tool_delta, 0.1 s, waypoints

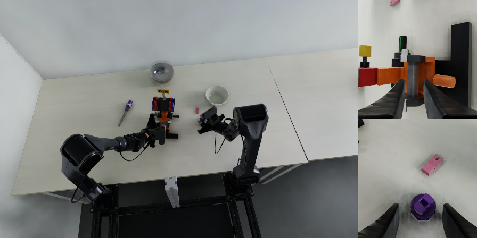R 123 979 515, -44 66 61, 81 0 58, 46. L -105 911 448, 41 65 64, -5 71 -70, 21. Camera 998, -1 88 47, 100 1 0

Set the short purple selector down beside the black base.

R504501508499502500501 L500500500500499499499
